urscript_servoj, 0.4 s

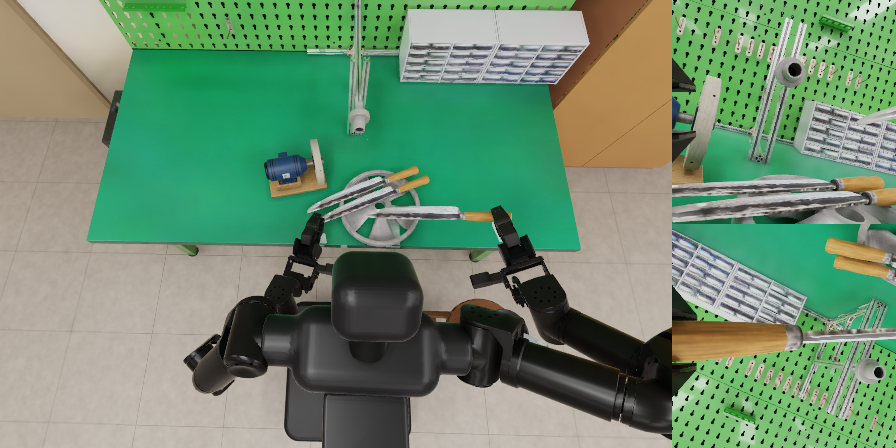R joints -28 -128 80 -153 26 31 -33, 350 -366 353, 95 24 -18, 6 43 90, 31. L joints 25 33 -32 -117 -57 21 19, 396 133 137, 96 -28 1, -6 -24 -97, 30. Camera -11 52 1283, 32 2 -95, 4 -100 -1
servoj([-0.4968, -2.2387, 1.3935, -2.6771, 0.4540, 0.5445, -0.5801]) # right
rq_move(182) # right
servoj([0.4416, 0.5696, -0.5617, -2.0404, -1.0001, 0.3699, 0.3332]) # left
rq_move(185) # left

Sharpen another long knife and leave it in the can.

servoj([-0.4210, -2.5457, 1.6928, -2.6097, 0.5146, 0.4177, -0.9396]) # right
rq_move(255) # right
servoj([0.5154, 0.4658, -0.6276, -2.1035, -1.1442, 0.6340, 0.1206]) # left
rq_move(184) # left
